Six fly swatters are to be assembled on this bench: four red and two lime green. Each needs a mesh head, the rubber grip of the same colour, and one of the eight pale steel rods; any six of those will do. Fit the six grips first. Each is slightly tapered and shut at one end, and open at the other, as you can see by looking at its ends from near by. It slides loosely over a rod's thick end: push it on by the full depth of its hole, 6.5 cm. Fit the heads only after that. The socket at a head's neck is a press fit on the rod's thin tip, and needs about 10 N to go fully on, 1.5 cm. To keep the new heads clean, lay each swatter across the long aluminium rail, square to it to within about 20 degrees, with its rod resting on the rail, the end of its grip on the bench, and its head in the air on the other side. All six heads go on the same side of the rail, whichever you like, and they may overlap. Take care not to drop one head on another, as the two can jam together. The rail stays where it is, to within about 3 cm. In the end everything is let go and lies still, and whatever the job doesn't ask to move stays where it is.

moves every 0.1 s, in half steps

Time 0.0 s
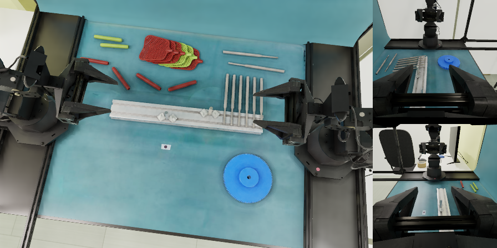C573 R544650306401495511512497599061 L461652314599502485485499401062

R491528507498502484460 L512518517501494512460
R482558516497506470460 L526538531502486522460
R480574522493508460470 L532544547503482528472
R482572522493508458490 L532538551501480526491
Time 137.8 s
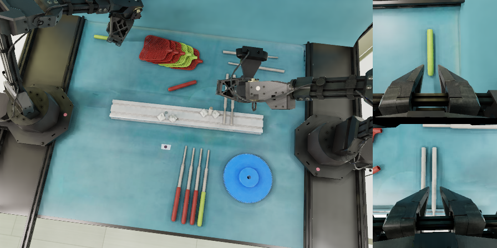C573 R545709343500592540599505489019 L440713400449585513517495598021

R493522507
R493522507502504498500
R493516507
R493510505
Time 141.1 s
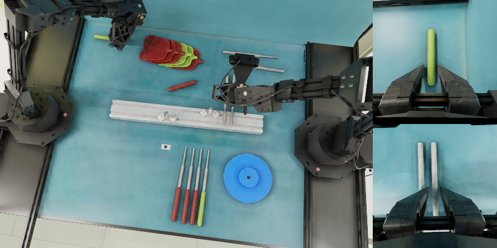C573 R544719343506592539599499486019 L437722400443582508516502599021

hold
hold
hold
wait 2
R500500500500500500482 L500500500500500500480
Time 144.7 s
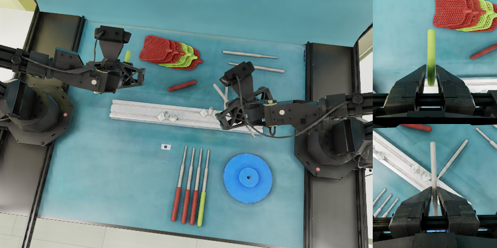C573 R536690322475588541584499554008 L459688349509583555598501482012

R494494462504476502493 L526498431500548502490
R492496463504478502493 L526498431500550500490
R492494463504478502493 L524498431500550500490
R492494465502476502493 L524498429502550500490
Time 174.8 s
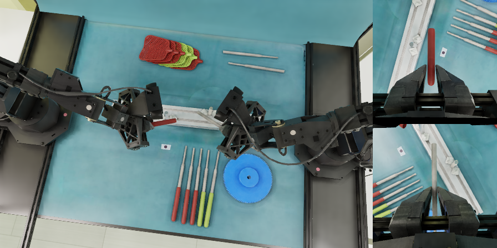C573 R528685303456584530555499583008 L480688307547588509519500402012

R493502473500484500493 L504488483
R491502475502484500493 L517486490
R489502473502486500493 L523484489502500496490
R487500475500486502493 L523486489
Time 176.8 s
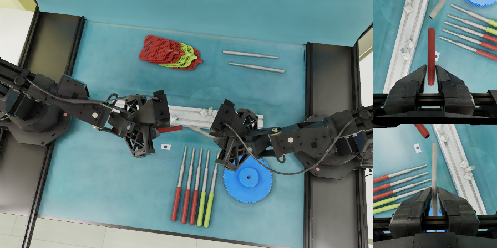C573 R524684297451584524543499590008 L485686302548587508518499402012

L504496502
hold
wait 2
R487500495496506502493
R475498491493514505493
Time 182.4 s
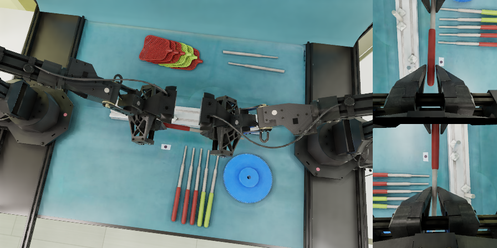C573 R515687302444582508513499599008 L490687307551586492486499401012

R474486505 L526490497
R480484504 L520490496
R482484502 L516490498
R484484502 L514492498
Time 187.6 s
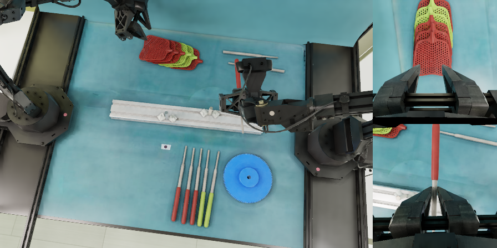C573 R545693332497583555600501504008 L473701391554583485475499403035

R532504537500548498493
R535504538500548498493
R534506536500548498493
R534506536500548498493
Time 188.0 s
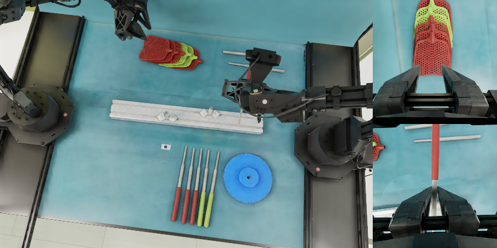C573 R550693338513584553597501476008 L473701390554583485475498403035

R532504537500546500493
R532504537500546500493
R534504536500548500493
R534506534500548498493
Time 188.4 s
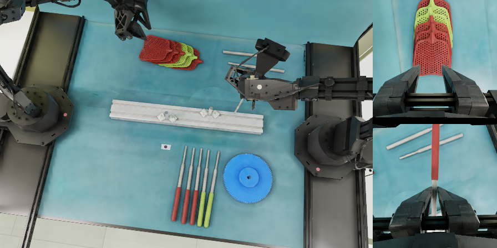C573 R556694344526585547586502450008 L473701390554583485475498403035

R534506534500548498493
R534506534500548498493
R534506534500548500493
R536510532500548500493
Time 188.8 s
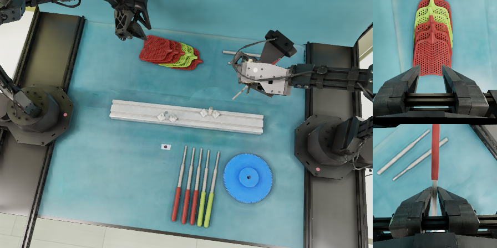C573 R561695350537585537568502427008 L473701390554583485475498403035

R534514532500548498493
R534516530500548498493
R531520529500546498493
R529524527500546500493
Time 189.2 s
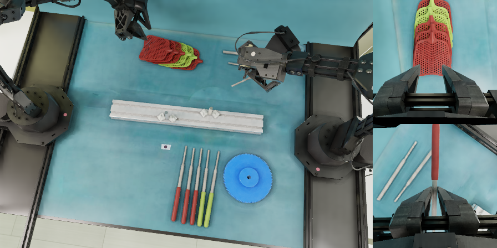C573 R567699355545586525545502411008 L473701391554583485475498403035

R525528523500548500493
R525532521500548498493
R522536516500548498493
R519540512500546498493
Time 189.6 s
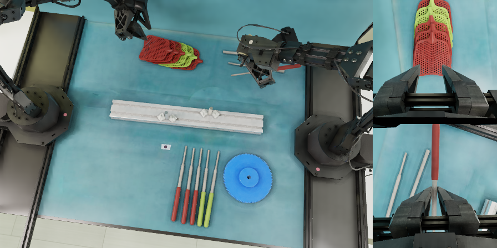C573 R570705358550586512518503402008 L473701391554583485475498403035

R515540508500546500493
R511542507500546500493
R509544505498538496493
R506544501495526493493
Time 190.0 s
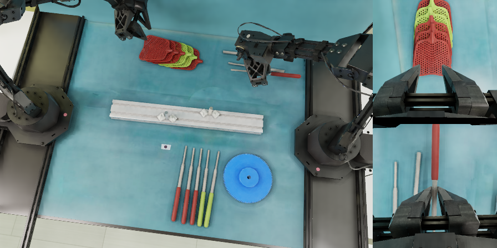C573 R572712359551586499494502400008 L473701391554583485475498403035

R504540500495518493493
R504532498497512492493
R504520500497510494493
R506516499497506494493
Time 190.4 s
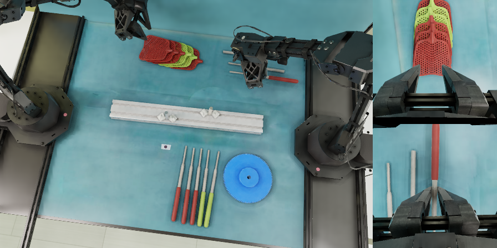C573 R572718359553584493488500401008 L473701391554583485475498403035

R506516499497504494493
R506516499497504494493
R506516499497504494493
R506514499497502494493
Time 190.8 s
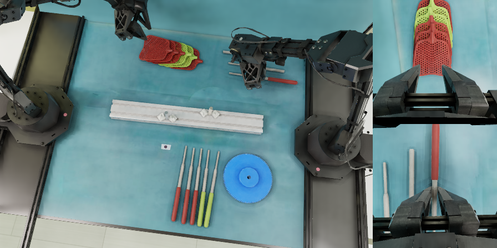C573 R572721359555583492487499401008 L473701391554583485475498403035

R506512499497502494493
R504506498
R506502499
R504498500
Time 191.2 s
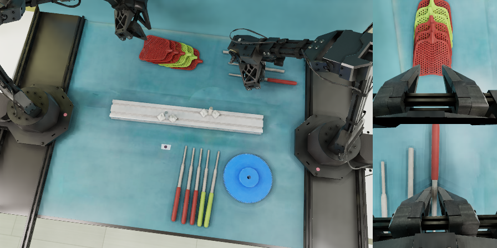C573 R572722359556583491487498401008 L473701391554583485475498403035

R506498499
R506498497
R506498497
R506500499
R504498500
hold
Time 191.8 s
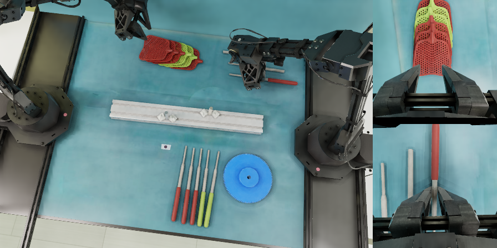C573 R572722359556582490486498401008 L473701391554583485475498403035

hold
hold
hold
R500500500500500500514
R500500500500500500511
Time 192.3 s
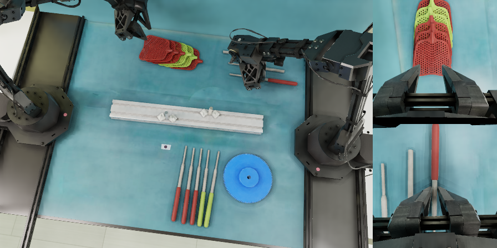C573 R572722359557582490486498401014 L473701391554583485475498403035

R500500500500500500508
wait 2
R500498500
R500490500502500502500
R500484500504500504500
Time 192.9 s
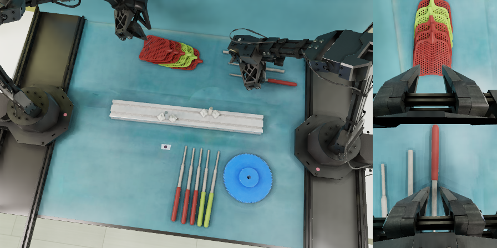C573 R572721359557582490486498401018 L473701391554583485475498403035

R498470500507500507500
R500460500507500509500
R498424496505490507500
R499392492502482504500
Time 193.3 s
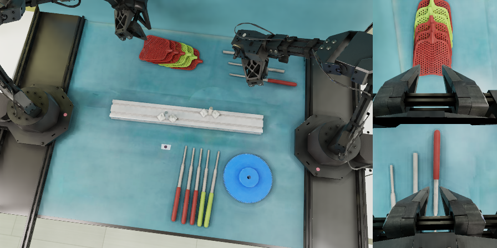C573 R572712360554584494488501401018 L473701391554583485475498403035

R478386468502468500500
R453394445502458500500
R436430433500458502500
R436460433500462502500
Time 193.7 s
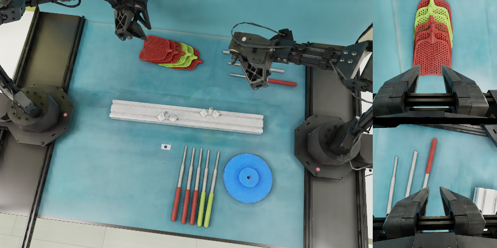C573 R566698351555584506509501400018 L473701391554583485475498403035

R440478436500468502500
R459486454500478502500
R459490454500478504500
R452492447500476504500
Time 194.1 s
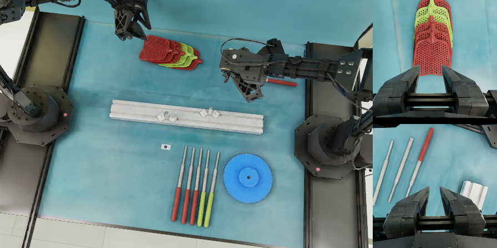C573 R558696343554583513523501403018 L473701391554583485475498403035

R440492436500470504500
R454494449500476502500
R456496451500478502500
R452500447500476500500
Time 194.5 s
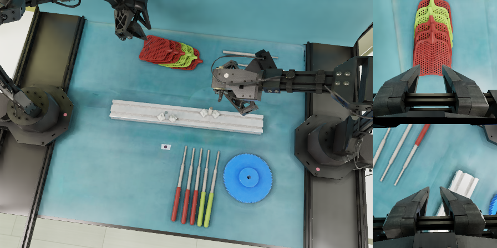C573 R550695334550584521536502407018 L473701391554583485475498403035

R442500436500470500500
R456502449500476500500
R458500450500478500500
R452500449500476500500
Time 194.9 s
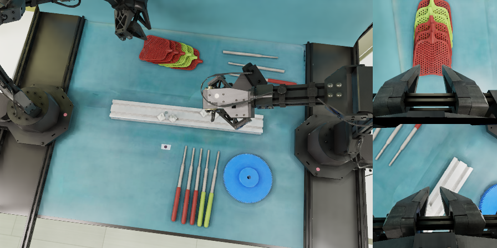C573 R543696325547584528548502412018 L473701391554583485475498403035

R442500436500470500500
R456500449498476500500
R458498450498476500500
R452498447500474500500
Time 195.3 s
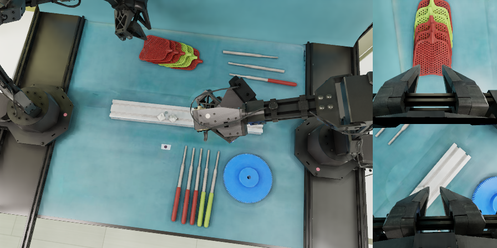C573 R535696317543584534560502420018 L473701391554583485475498403035

R444500434500470500500
R458498446500476500500
R458498448500476500500
R451498445500474500500
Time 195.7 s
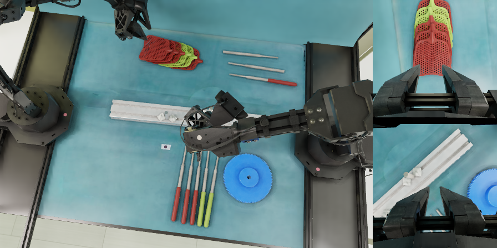C573 R527696308538583540570502429018 L473701391554583485475498403035

R444498434500470500500
R458498446498476500500
R458496448498476500500
R451496445500474502500
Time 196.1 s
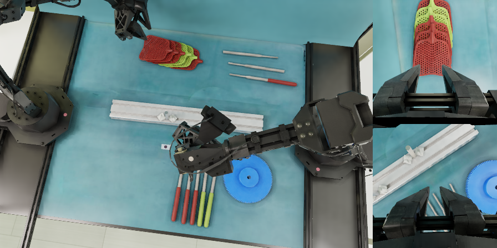C573 R519696299533583545579501439018 L473701391554583485475498403035

R444496436500470502500
R460496446500476502500
R460498446500476502500
R451500443500474502500
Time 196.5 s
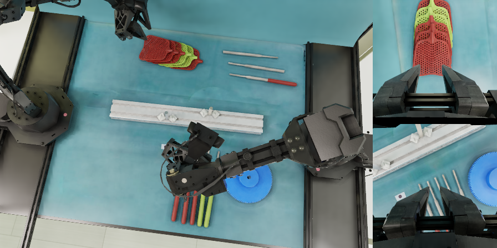C573 R512697290526583549587501451018 L473701391554583485475498403035

R444500436500470502500
R460498446500476502500
R464514452498476502500
R463532454498474502500
